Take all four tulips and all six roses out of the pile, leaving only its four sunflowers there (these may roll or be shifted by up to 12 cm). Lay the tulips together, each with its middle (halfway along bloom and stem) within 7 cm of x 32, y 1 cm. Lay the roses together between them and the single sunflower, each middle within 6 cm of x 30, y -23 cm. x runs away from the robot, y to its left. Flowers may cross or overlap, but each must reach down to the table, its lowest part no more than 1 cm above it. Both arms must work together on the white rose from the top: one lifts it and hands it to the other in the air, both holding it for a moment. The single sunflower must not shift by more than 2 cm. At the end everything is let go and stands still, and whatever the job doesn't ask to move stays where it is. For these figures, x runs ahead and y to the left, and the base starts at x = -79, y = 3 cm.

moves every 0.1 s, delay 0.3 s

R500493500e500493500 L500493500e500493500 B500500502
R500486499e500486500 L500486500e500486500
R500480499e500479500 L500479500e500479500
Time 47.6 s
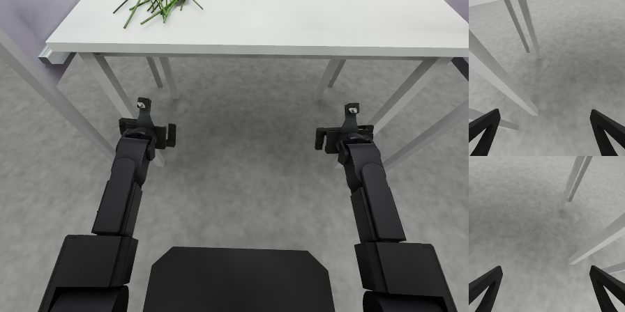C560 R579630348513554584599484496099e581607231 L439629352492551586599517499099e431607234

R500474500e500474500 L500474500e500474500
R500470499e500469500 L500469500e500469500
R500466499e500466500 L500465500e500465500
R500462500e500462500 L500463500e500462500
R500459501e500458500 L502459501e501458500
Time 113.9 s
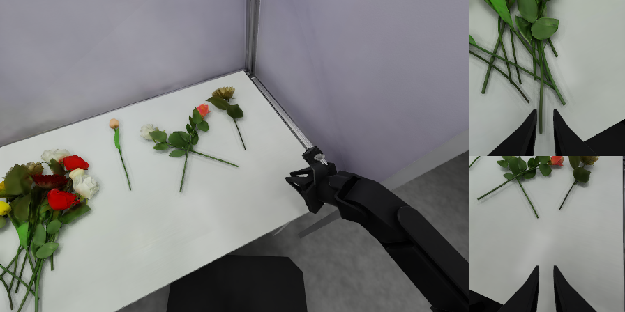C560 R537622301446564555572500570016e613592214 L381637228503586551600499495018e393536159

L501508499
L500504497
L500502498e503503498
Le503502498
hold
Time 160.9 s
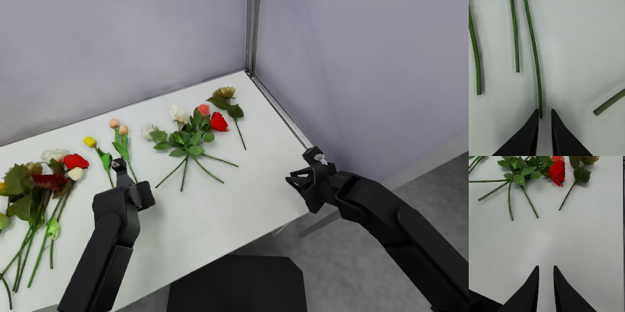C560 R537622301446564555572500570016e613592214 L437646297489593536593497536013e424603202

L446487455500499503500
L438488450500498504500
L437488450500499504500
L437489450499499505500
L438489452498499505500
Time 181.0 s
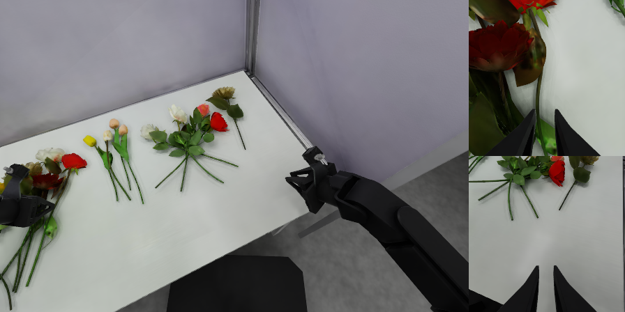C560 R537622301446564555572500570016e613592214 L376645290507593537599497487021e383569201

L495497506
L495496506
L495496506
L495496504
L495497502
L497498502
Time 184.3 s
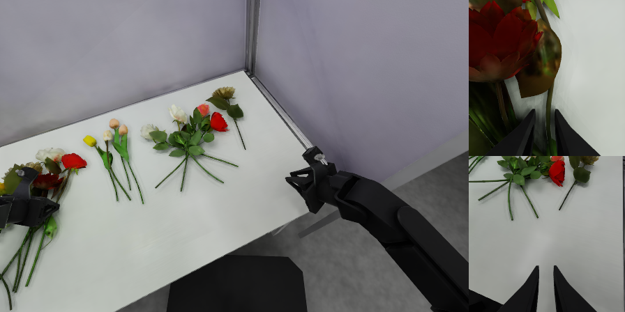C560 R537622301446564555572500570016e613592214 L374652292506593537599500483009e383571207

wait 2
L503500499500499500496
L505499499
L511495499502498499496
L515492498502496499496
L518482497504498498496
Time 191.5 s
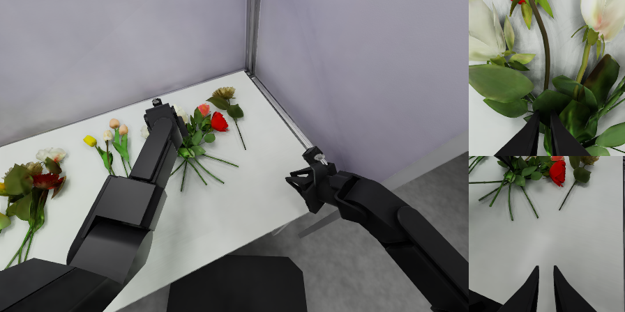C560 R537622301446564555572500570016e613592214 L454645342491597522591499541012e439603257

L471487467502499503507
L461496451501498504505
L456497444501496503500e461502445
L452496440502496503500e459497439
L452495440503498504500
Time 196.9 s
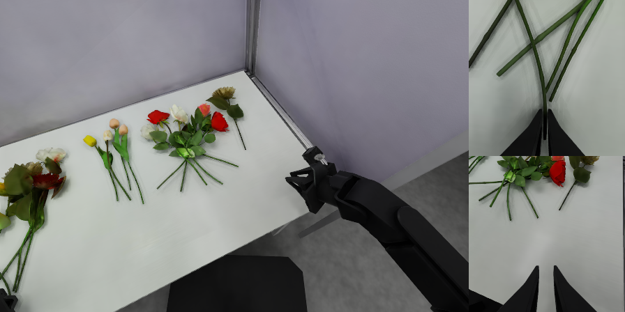C560 R537622301446564555572500570016e613592214 L373651236476591532580500559005e410567159

hold
L500498499
L499496498499501499496
L496492494497503498496
L491488491496505498496
L483488484497508499496
L475489480498510501496
L470494473497510502496
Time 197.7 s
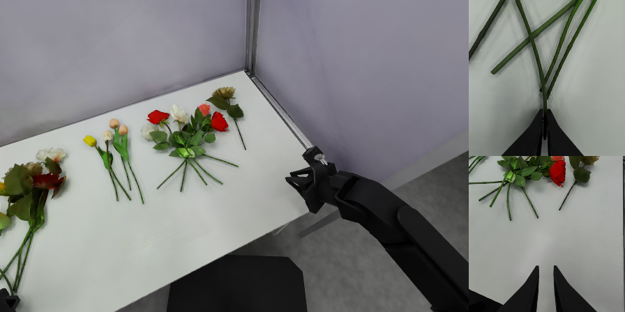C560 R537622301446564555572500570016e613592214 L374651235481593532582498557005e408565159

L470496472497511501496
L469496472497511502496
L468496473497510502496
L472499476498508502496
L474501479499507503496
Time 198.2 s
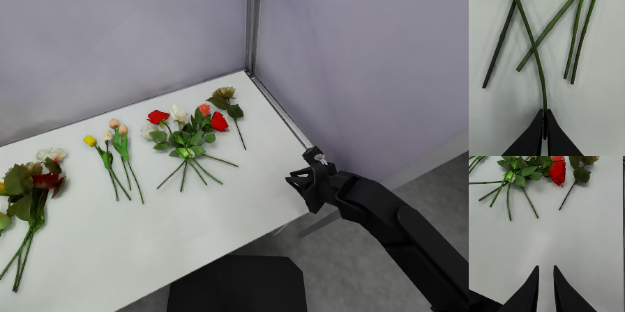C560 R537622301446564555572500570016e613592214 L366649227489593536593497537005e401555159

L481504484501505503496
L484507487501503503496
L490506492501502502496
L492503497
L493501501500501502514
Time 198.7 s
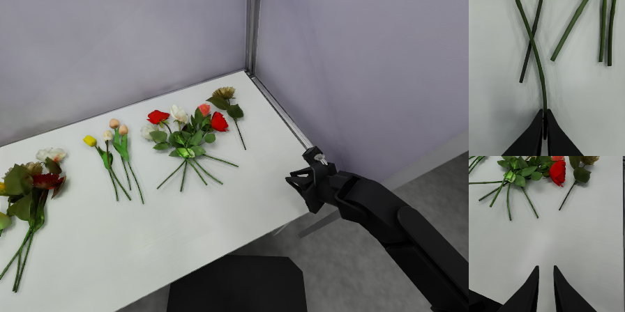C560 R537622301446564555572500570016e613592214 L358652220490591541596498527005e395550161

L493501501499500502510
L493501501499500501508
L500500500500500500500 B500500500
L500500500
hold
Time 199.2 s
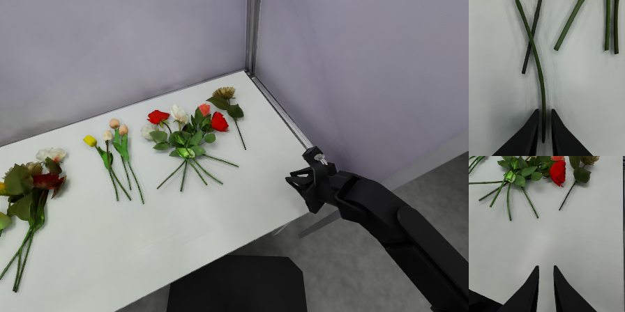C560 R537622301446564555572500570016e613592214 L357652219491590543597498525013e395550161

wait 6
L500497500
L500495500
L500487500499500501500
L500480500
L500474506
L502474512500499501500
L505477528
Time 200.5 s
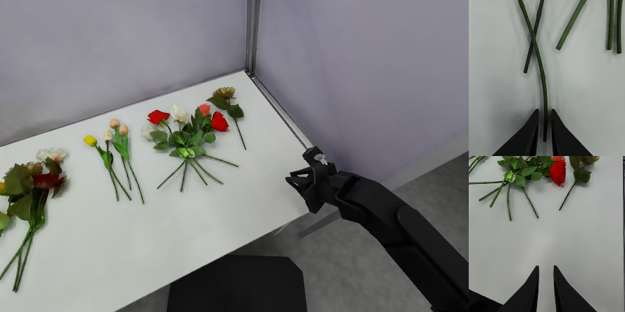C560 R537622301446564555572500570016e613592214 L357650219490591541597499526013e395550161

L509480538501501500500
L510484549
L510485561503501500500
L511485569504502500500
L512487565504503500500
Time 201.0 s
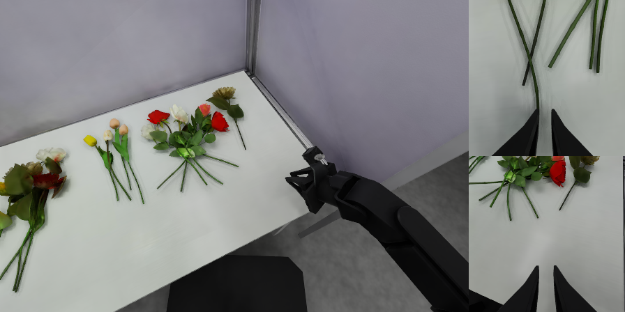C560 R537622301446564555572500570016e613592214 L359644227488593535595501530013e395549162

L511494550503503500500
L509499540502502500500
L505503524
L502505516
L499504506
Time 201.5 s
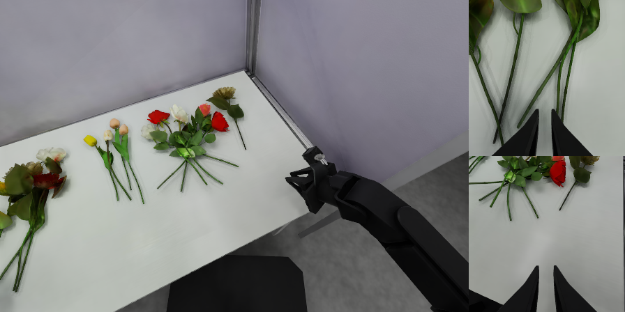C560 R537622301446564555572500570016e613592214 L364643251488592537595500531013e392557170

L497503503
L496499502
L497497503
L497496504
L498496504
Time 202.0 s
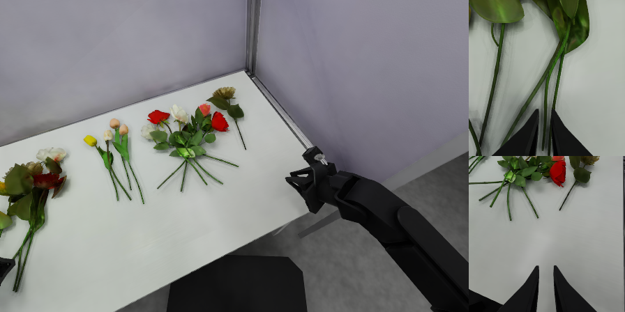C560 R537622301446564555572500570016e613592214 L366646255489592538596499529013e391561173

L498496503
L499497502
L499497502
L499497501
L499498501
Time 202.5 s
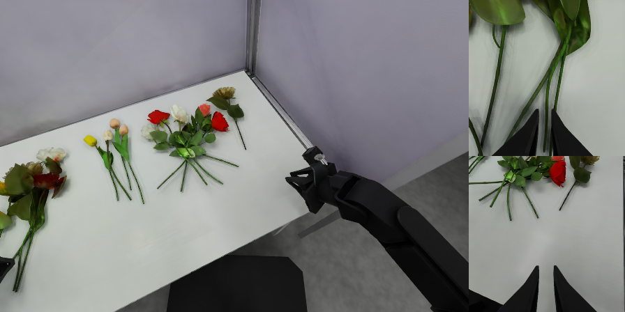C560 R537622301446564555572500570016e613592214 L365646255489592538596500529013e391561174

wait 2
L500500500
L501502501
L501506502
L502509503
L501513500
L500514498
L500513497
L500512497
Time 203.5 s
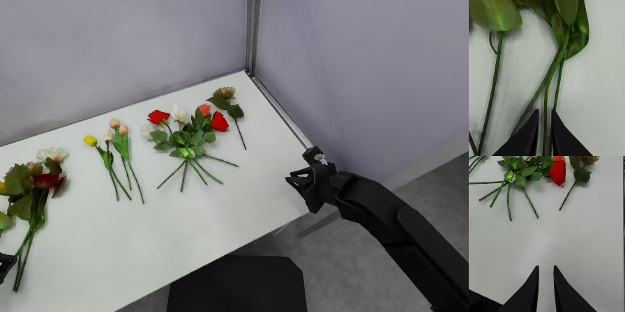C560 R537622301446564555572500570016e613592214 L365648257488591539596500528013e391562175

L501509496
L501507496
L502505497
L502504497
L502504498
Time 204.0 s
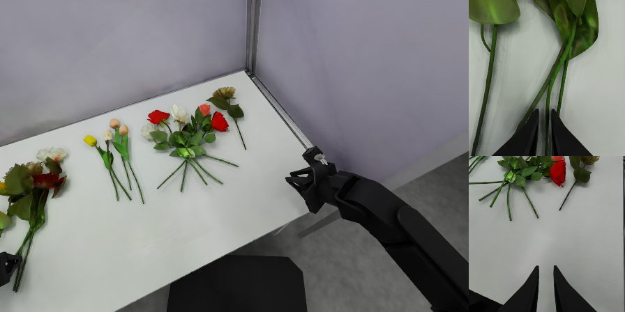C560 R537622301446564555572500570016e613592214 L365651257488591539596500528013e391564177

L502504497
L502503498
L501501498
hold
L501501499
L501502499
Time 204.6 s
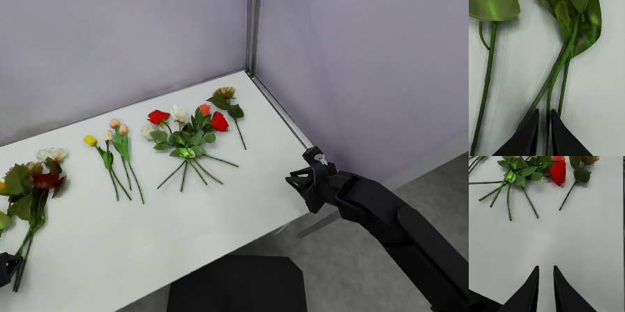C560 R537622301446564555572500570016e613592214 L365652257488591539596500528013e391564177

L501501500500501499487
L501500500501500499487
hold
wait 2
L499498499499500499496
L499496499498500499496
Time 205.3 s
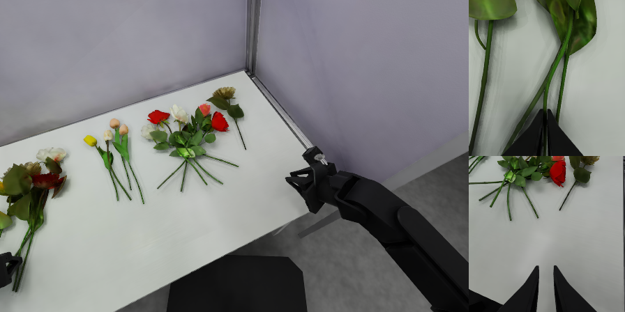C560 R537622301446564555572500570016e613592214 L365652257489591539596500527004e391564177

L496492498496502499496
L494489498495504499496
L484487499497508500496
L476489495498510501496
L468495488497510502496
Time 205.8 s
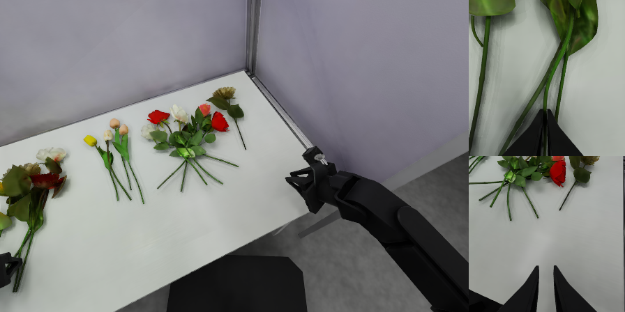C560 R537622301446564555572500570016e613592214 L365651257492593536597498526004e389563178

L468498488498510502496
L473501489499507502496
L480505489499505502496
L490505493499503502496
L493502497
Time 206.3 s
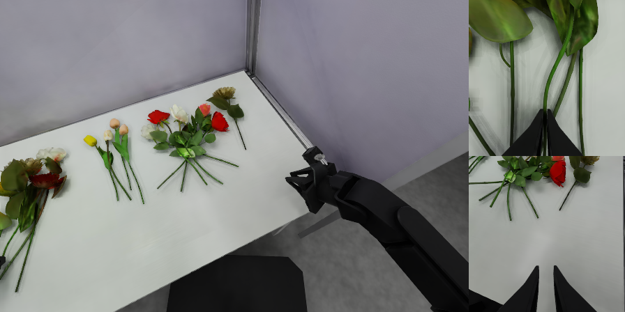C560 R537622301446564555572500570016e613592214 L355649256499592538600498508004e383557183

L496497505501502501514
L497497505501502501510
L496496504500502501508
L498496504
L497496504
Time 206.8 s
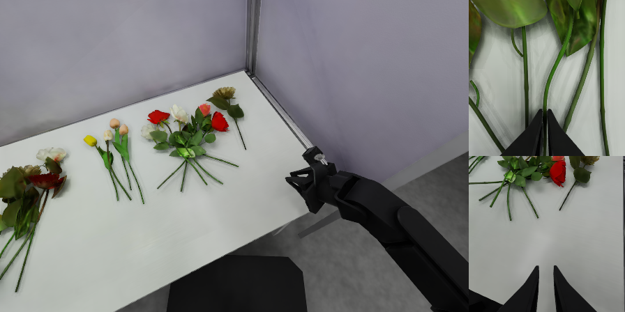C560 R537622301446564555572500570016e613592214 L353652253499592538600498507013e381556185

L497496505
L498493504
L500492502
L501485500
L501477500500501500500
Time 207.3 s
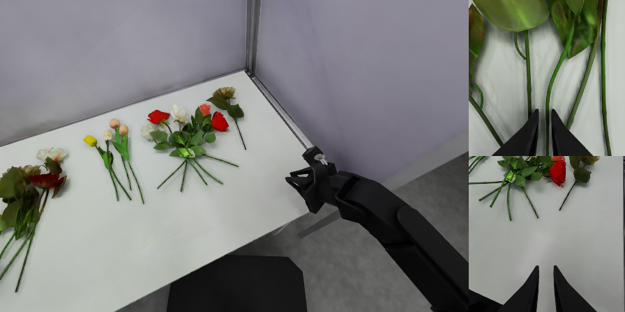C560 R537622301446564555572500570016e613592214 L352651254499592538600499506013e381554185

L508476502499508500506
L514479507499514500506
L519486511499519501500
L521492510499522501500
L518502505498515499500
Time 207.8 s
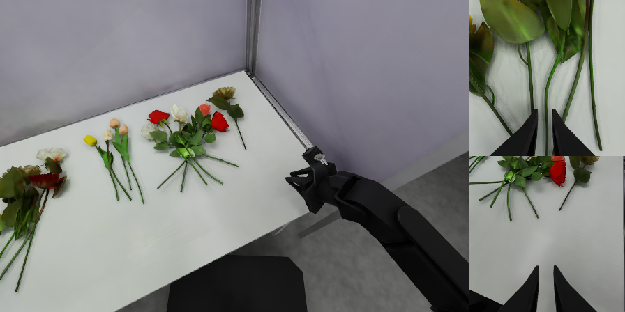C560 R537622301446564555572500570016e613592214 L354644255502593537600499498018e379550185

L511510500498509500500
L507511499499504500500
L503507502
L500503500
L499502497
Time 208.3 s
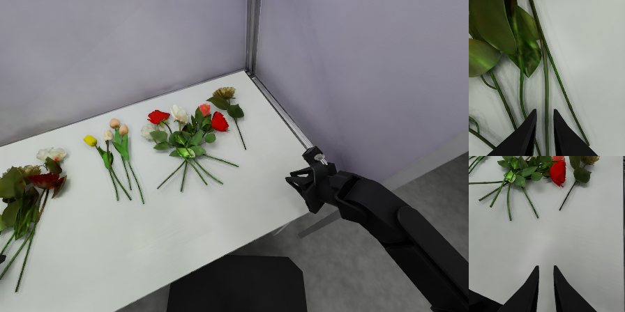C560 R537622301446564555572500570016e613592214 L362644259510593535596500474018e376547189

L500501498
L500501498
L501500498
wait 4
L501502499
L501503500
L502506501
L501507502
